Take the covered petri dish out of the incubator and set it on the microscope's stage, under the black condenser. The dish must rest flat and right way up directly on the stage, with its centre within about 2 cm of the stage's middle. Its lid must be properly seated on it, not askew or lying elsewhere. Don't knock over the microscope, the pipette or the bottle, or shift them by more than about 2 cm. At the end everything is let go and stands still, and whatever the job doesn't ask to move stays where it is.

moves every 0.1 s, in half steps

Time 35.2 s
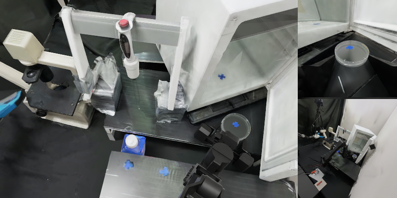C562 R566687317560531574578501437084

R501492503
R504494501
R504492501
R502494501
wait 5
R492492493
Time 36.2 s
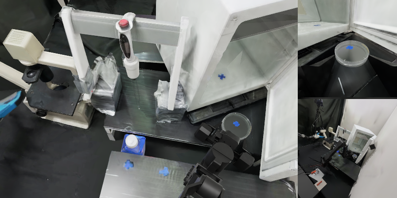C562 R567686318560530574577501437084

R488482486
R476470471500498500500
R468462462
R452450453497494501500
R441442447497492501500
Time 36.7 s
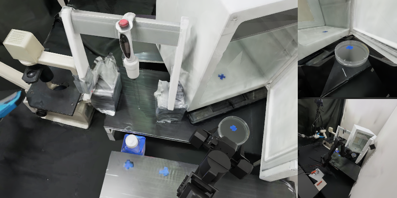C562 R558676309558530575579501439084

R419442444497486501500
R406444446497484501500
R392448457497478501500
R387452466497476501500
R378464481498472499500
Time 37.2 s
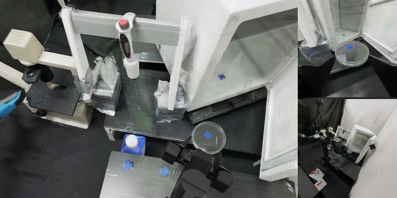C562 R533662299544532584589501454084

R375476491498468499500
R371488502500464500500
R372494511500462500500
R370498519500460500500
R371498521500460500500
